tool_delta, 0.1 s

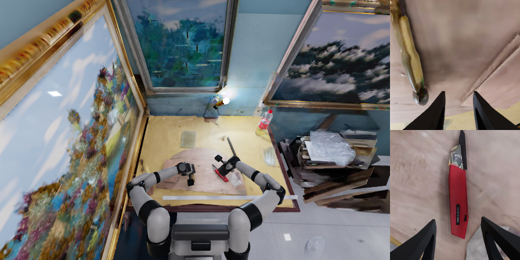R 227 1129 498, -15 98 16, 76 1 65, 49. L -49 1152 501, -20 95 25, -95 -13 -27, 29. Camera 1223, 1 79 62, 100 -2 0

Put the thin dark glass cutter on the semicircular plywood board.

R484500482499498501501 L488526504499500498502
